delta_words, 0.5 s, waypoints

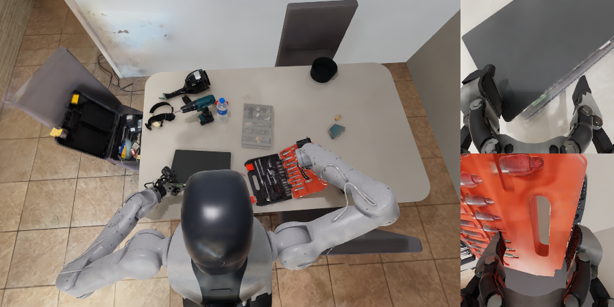R 420 1113 315, 40 91 9, 90 -41 17, 83. L -266 1147 248, 54 61 58, 73 -1 -68, 91. Camera 1241, -1 95 32, 100 1 0

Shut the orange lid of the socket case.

R left 27 up 16 near 3 tipnear 1 tipright 8 close 3 L left 2 down 10 near 2 ccw 1 close 1
